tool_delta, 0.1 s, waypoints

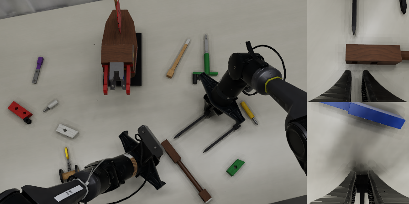R 158 886 287, -21 97 -15, 59 0 -81, 13. L 8 887 170, 51 78 37, 59 0 -81, 13. Camera 904, 0 94 33, 100 0 0

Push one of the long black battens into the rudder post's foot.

R500500500500500500487 L506499503501502499499
